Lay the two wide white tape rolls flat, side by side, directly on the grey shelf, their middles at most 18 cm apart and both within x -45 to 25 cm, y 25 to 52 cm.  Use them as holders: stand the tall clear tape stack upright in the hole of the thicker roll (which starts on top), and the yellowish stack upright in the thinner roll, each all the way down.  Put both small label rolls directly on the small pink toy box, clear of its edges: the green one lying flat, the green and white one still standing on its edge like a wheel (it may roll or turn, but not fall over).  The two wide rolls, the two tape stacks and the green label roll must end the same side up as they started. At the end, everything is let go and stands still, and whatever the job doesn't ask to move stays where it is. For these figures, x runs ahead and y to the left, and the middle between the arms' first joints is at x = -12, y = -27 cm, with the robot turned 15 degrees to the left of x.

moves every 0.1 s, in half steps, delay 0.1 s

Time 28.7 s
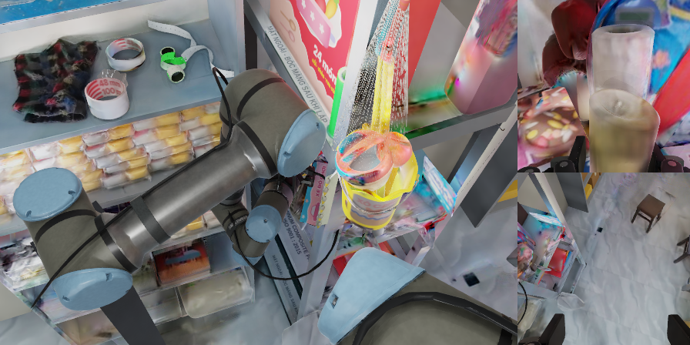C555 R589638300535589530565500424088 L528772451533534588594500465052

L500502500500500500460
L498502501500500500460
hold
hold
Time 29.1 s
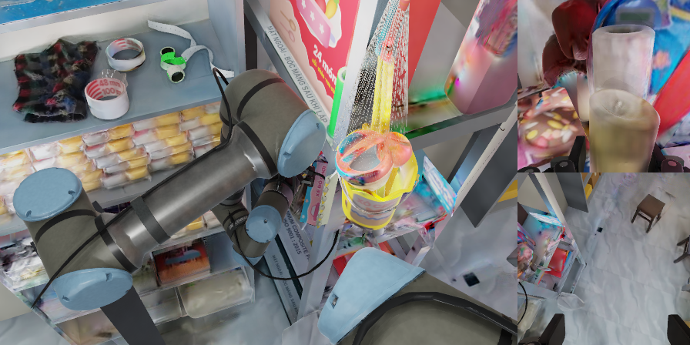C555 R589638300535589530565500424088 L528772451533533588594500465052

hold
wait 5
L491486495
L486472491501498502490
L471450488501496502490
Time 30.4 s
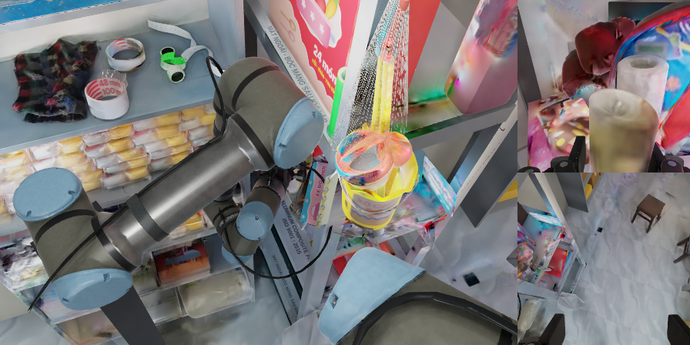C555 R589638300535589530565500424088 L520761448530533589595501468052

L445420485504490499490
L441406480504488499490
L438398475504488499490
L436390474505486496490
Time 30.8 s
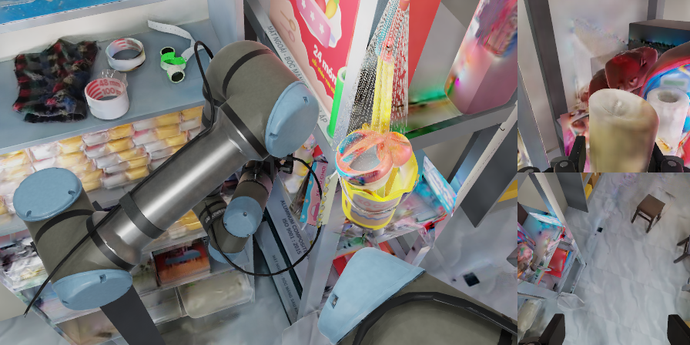C555 R589638300535589530565500424088 L509747445523532592597502475052

L438390473505486496490
L438388475505486496490
L440388472506486498490
L438388475507486497490
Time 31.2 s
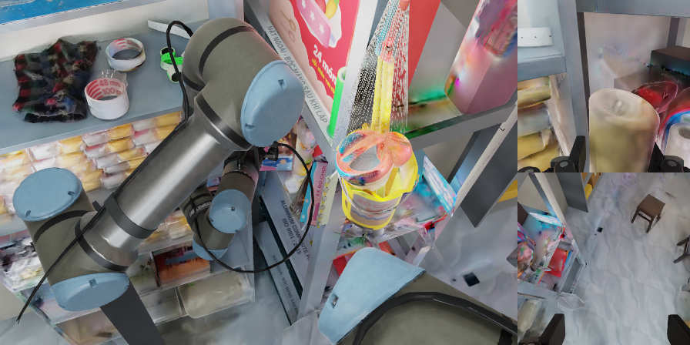C555 R589638300535589530565500424088 L498727440515529594599501484052

L438388475507484497490
L438388479507484497490
L436388480507484497490
L432388486507484497490
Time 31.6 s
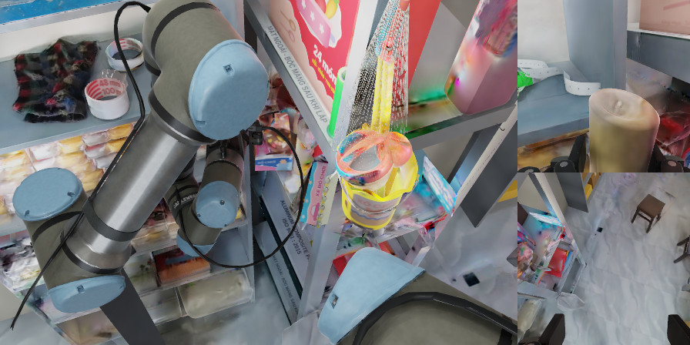C555 R589638300535589530565500424088 L486707436506525597600500493052

L429392489509484496490
L428398498509484496490
L429408506510484498490
L429420517511484500490
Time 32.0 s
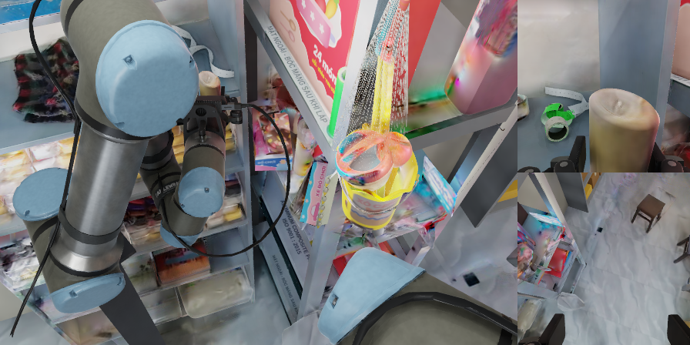C555 R589638300535589530565500424088 L474689435497519598600499503052

L430428523512486502490
L436442528511488500490
L442450527509488501490
L466472518506492500490
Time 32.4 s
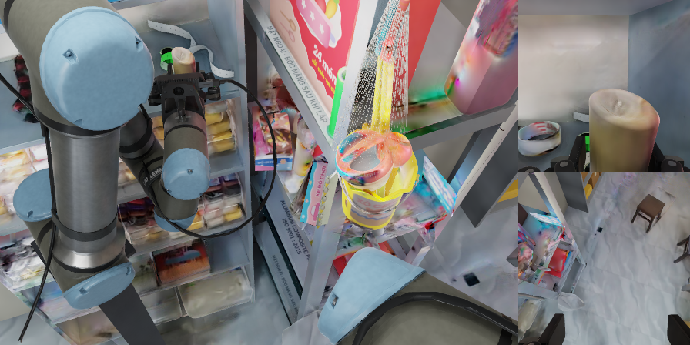C555 R589638300535589530565500424088 L461677439488513598599499512052

L484488508
L500498500
hold
hold
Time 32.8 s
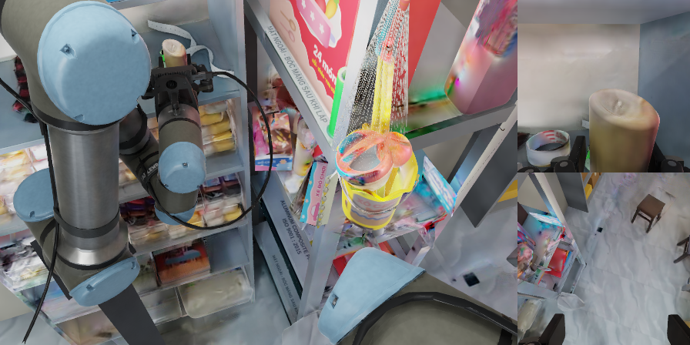C555 R589638300535589530565500424088 L458674441486511598599499515052

hold
hold
L476488520507496502490
L453480538514492503490
L425472560519486505490
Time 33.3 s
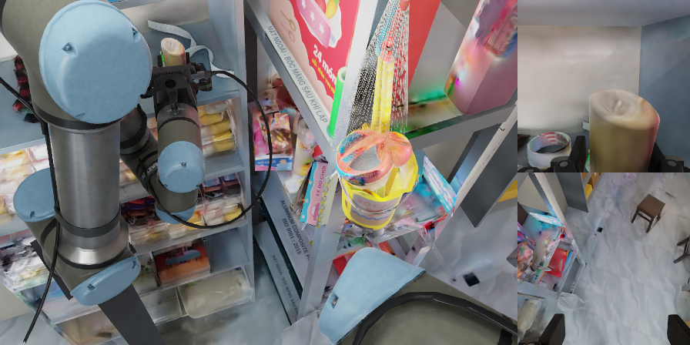C555 R589638300535589530565500424088 L456673442484509598599499516052

L418472565520484507490
L407470575520482507490
L404472579518482508490
L406486578510482503490
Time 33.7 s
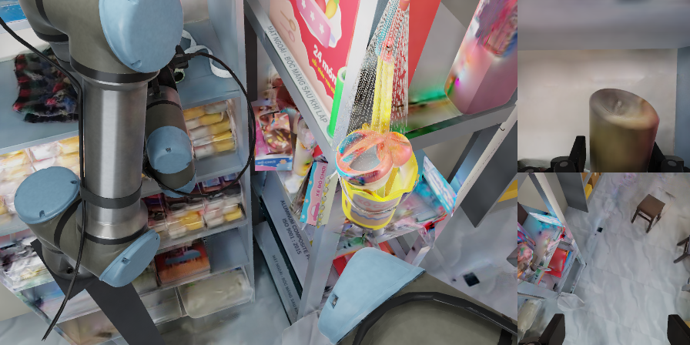C555 R589638300535589530565500424088 L441667455475495597597500525052

L412498576501482502490
L428512569492488497490
L443516563487492494490
L463518549487496494490
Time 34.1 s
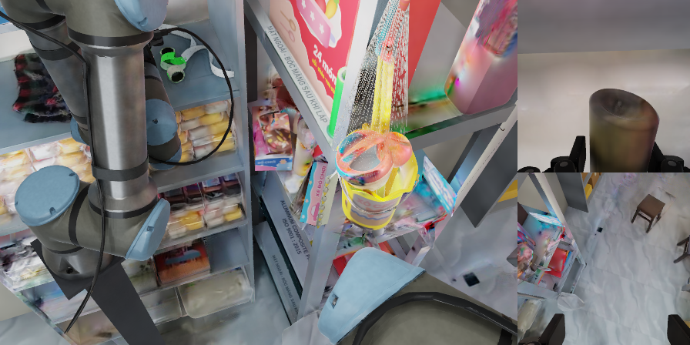C555 R589638300535589530565500424088 L426667468465495594594501535052

L476516542490496495490
L485520534487498494490
L488524529482500492490
L490530523479500491490
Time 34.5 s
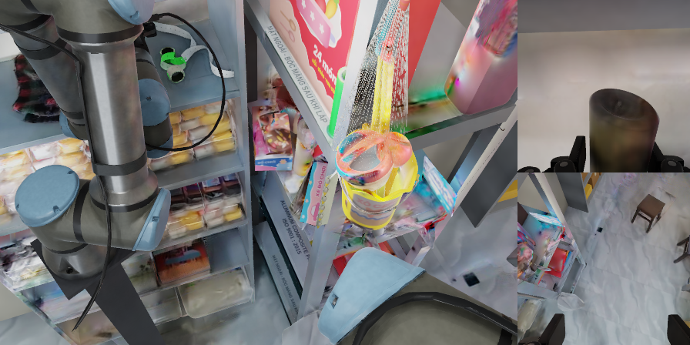C555 R589638300535589530565500424088 L422671475464505593593500536052

L491532521479500491490
L491534521479500491490
L491532521480500493490
L491534521480500493490
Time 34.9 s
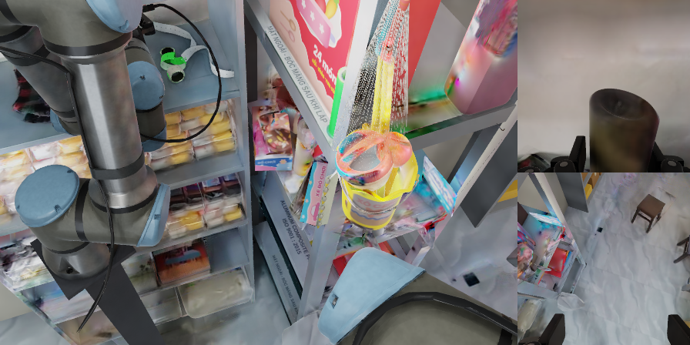C555 R589638300535589530565500424088 L420677479464520591593500536052

L493532520482500492490
L492526518484500493490
L495520515487500494490
L497510508493500498490
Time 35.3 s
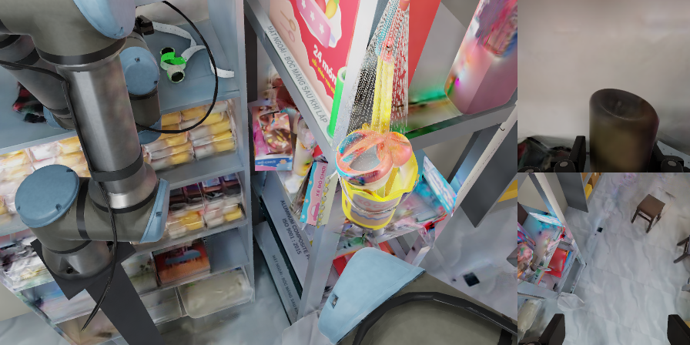C555 R589638300535589530565500424088 L419683483466531588593500536052

L499502503
hold
hold
L498500501500500500521
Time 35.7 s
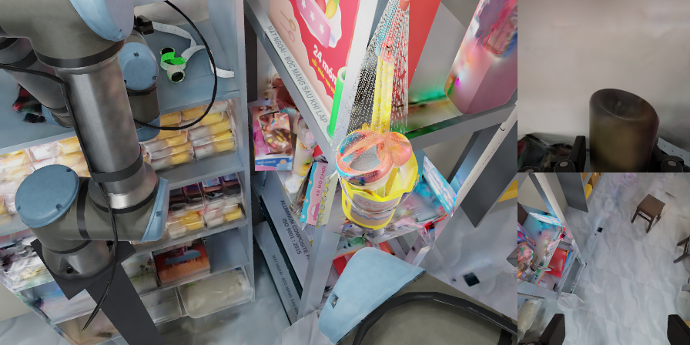C555 R589638300535589530565500424088 L418684483466533588593500536052

L498500501500500500521
L500500500500500500521
L500500500500500500514
hold
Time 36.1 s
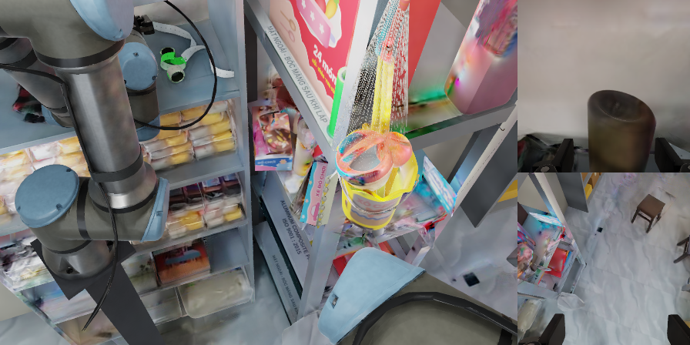C555 R589638300535589530565500424088 L418684483466533588593500536072

hold
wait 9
L510502481
L521502460
L536506445497500499500
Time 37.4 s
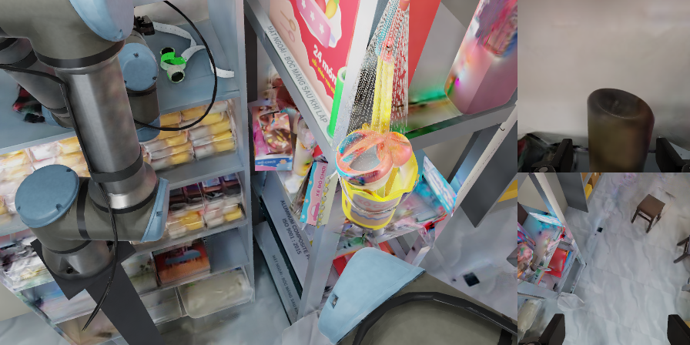C555 R589638300535589530565500424088 L419684482466534588593501536073

L542508449497502497500
L556518463492504497500
L563524475490504495500
L577534500483504494476
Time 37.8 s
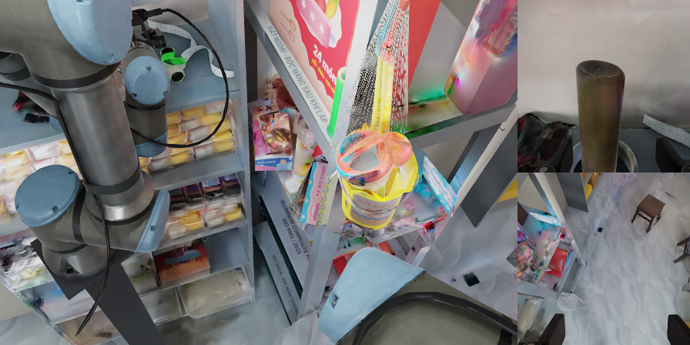C555 R589638300535589530565500424088 L427686473467537587594500535073

L585540514479506491476
L573542527475508491477
L558540527475508491495
L533532528476506492500
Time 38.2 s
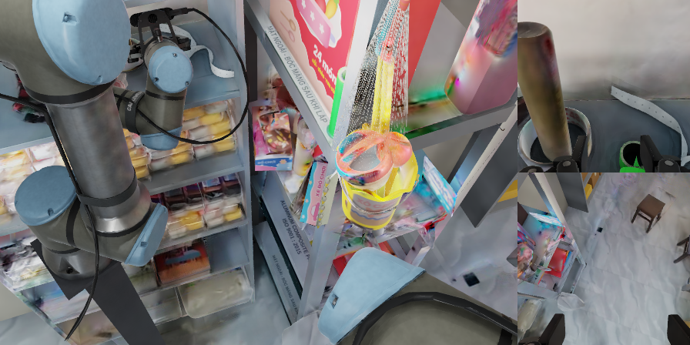C555 R589638300535589530565500424088 L441694476473550582595500531049

L520528524480504493500
L508514514488502496500
L504506505
hold
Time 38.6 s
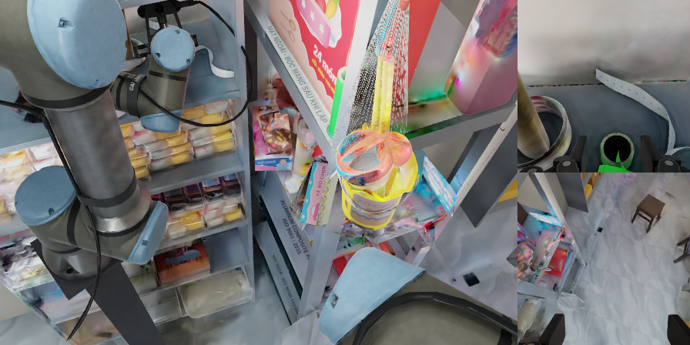C555 R589638300535589530565500424088 L444698479477560576596500529049

hold
hold
L500508506495500498500
L501518514488502496500
L501536523483502494500
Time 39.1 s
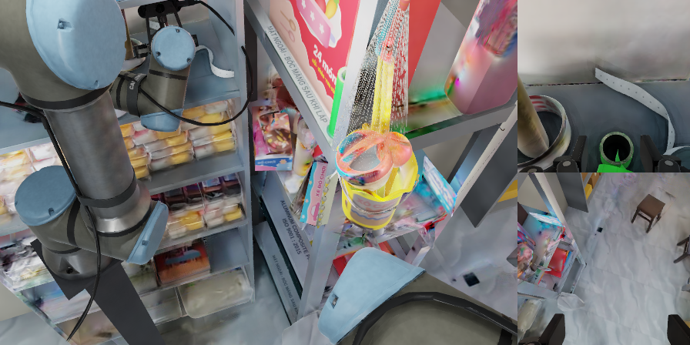C555 R589638300535589530565500424088 L445699480477562575596500529049

L498544527483502496500
L496546523486500497500
L494540517488500498500
L497524508493500498460
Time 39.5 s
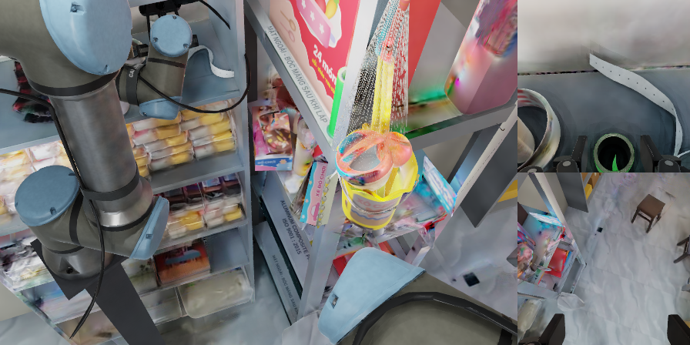C555 R589638300535589530565500424088 L444706484480569569596500528049

L497512503497500499460
L501502502500500500460
L501500502500500500463
L500502500498500501463
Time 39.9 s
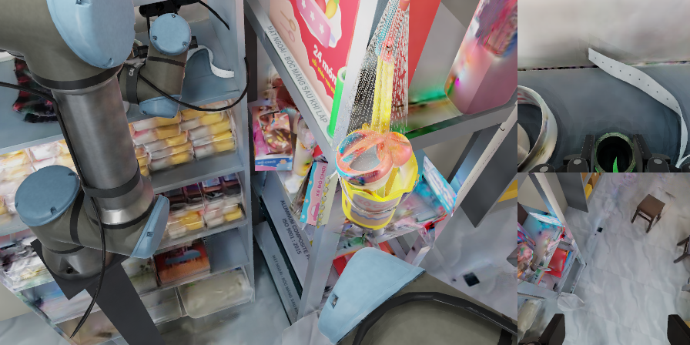C555 R589638300535589530565500424088 L444708485480571568596500528036

L500502500500500500463
hold
hold
hold
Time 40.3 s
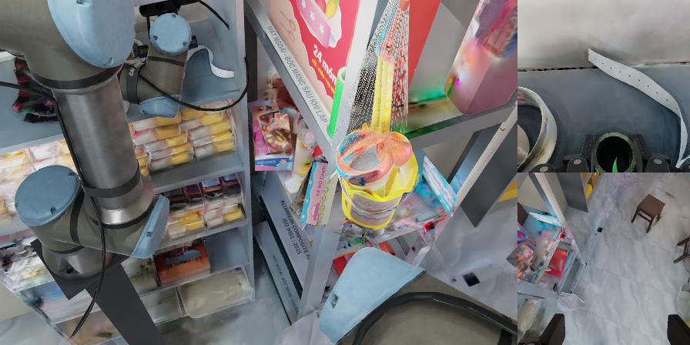C555 R589638300535589530565500424088 L444708485480570568596500528036

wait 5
L498482501505500502490
L499462503512500504490
L499436503522500506490
L501426502526500507490
L500448500519500505490
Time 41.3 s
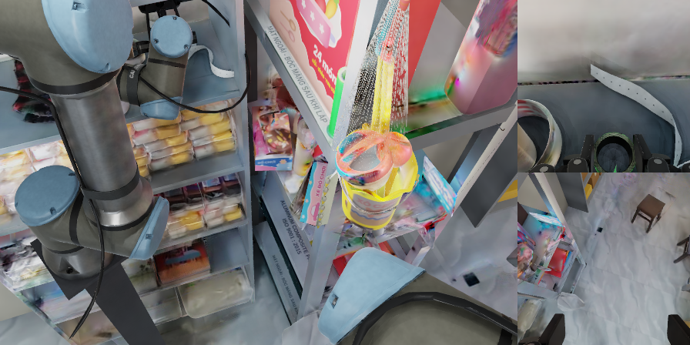C555 R589638300535589530565500424088 L444701485478564574596500528036

L500476500510500503490
hold
hold
hold
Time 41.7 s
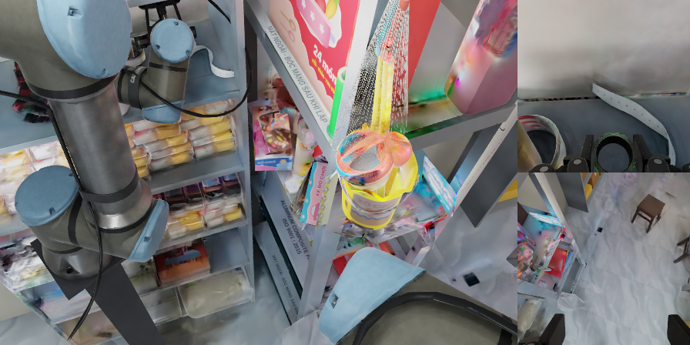C555 R589638300535589530565500424088 L444696485477559578596500528036

hold
L506488487503502501490
L513478473504502500490
L528470450507502502490
L538474438507502502490
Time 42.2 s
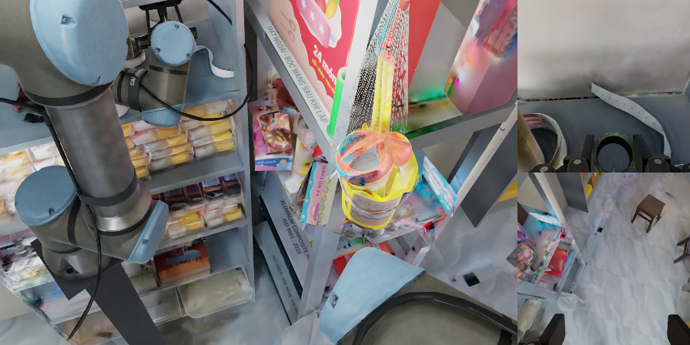C555 R589638300535589530565500424088 L445694482478557579596500527036

L552484424507504502490
L557492420504506500490
L566504412502506499490
L571510408501506497490
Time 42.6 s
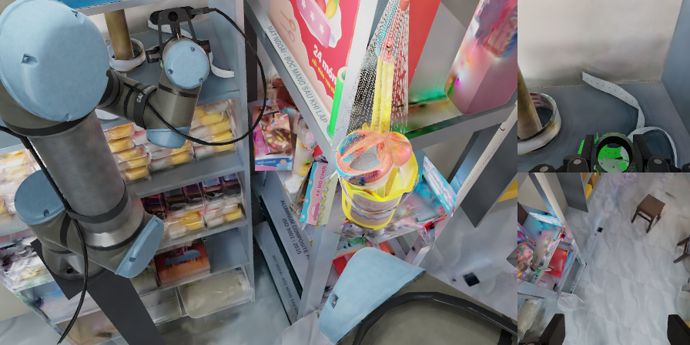C555 R589638300535589530565500424088 L455692468479554581597500525036

L577524405499508498490
L579534405499510496490
L578554414497510497490
L577566422497508497490
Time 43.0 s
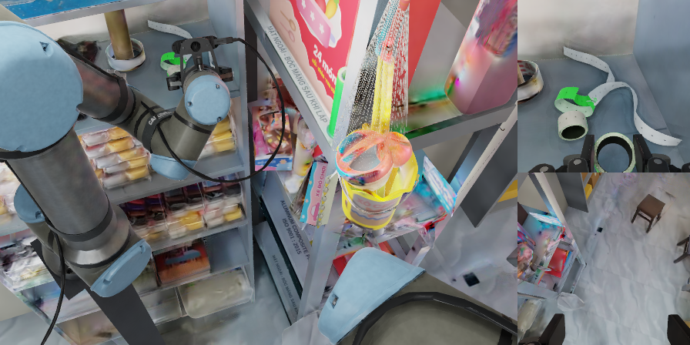C555 R589638300535589530565500424088 L468697451485555582598498520036

L570582442495508498490
L564586455495508498490
L559600475495510498490
L560610483497510497490
